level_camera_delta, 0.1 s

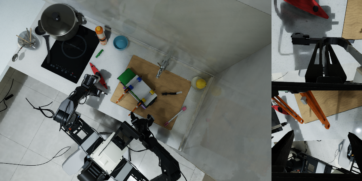R 9 1294 28, -23 77 60, 52 61 -60, 92. L -253 1364 221, 31 94 15, 87 -21 -45, 4. Camera 1458, 1 99 16, 100 -1 0

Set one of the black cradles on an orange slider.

R470508518499503511501 L510492493500492493496
